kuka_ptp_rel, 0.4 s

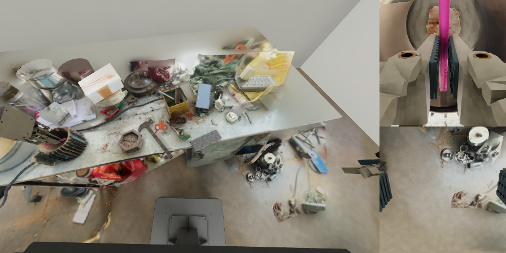R joints 95 28 68 94 -49 38 -36, 399 -623 93, 16 7 -99, 36 -93 0, 76. L joints -40 23 8 -86 86 -93 50, 481 574 86, 0 0 -100, 93 36 0, 6. Base. Head 0 62. Camera 303 2 572, 47 0 -88, 2 -100 1

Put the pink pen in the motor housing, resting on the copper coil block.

L: PTP_REL {A1 2.43, A2 -0.36, A3 0.72, A4 -0.47, A5 0.79, A6 3.24, A7 -0.84}
L: GRIP(0.5)
